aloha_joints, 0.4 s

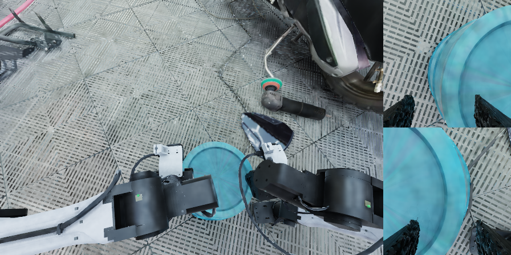R joints 66 58 67 -83 13 60, 104 -205 222, 31 15 -94, 10 -99 -12, 50. L joints -81 97 97 -78 -21 -80, 119 18 232, 39 -15 -91, -1 -99 16, 53. Camera 50 6 744, 39 -6 -92, -6 -100 4
[-1.408, 1.685, 1.698, -1.356, -0.363, -1.391, 0.57, 1.159, 1.004, 1.162, -1.453, 0.235, 1.041, 0.54]

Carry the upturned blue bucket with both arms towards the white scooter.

[-1.414, 1.694, 1.723, -1.372, -0.396, -1.413, 0.56, 1.159, 0.999, 1.198, -1.437, 0.332, 1.135, 0.55]
